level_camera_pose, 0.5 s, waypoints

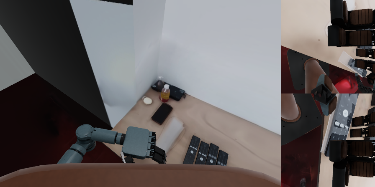R 220 690 30, 2 100 2, -84 3 -54, 50, tips -71 -71 109, -86 -136 118, -60 -143 115, -14 -81 61, 6 -92 52. L 23 592 163, -2 99 -15, 98 5 20, 76, tips -77 69 112, -89 154 115, -67 169 113, -12 83 61, 8 92 53. Base. Camera 712, 0 73 68, 100 0 0
R555672258502600502416503446050t500500500i500500500m500500500r500500500l500500500 L506648291498599485598505520076t500500500i500500500m500500500r500500500l500500500 B500500500

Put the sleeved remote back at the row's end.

R555664259508600498417505445000i500499500 L506648291498599485598505520077
